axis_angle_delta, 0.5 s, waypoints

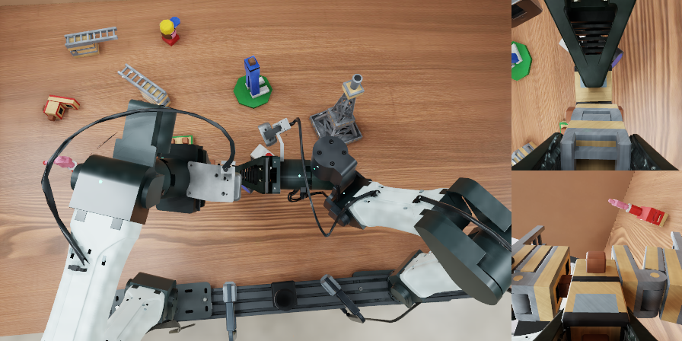R 220 84 174, 10 99 -6, 32 -9 -94, 31. L 199 131 238, 27 -37 -89, -94 12 -33, 31. Camera -4 50 883, 31 -1 -95, -7 -100 -1

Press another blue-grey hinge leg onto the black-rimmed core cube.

right position: 0.0 0.0 0.2; rotation: 0.51 -0.86 0.01 0.4; gripper: 1.5
left position: 0.3 0.0 -0.3; rotation: 0.69 0.14 0.71 3.7; gripper: 1.5
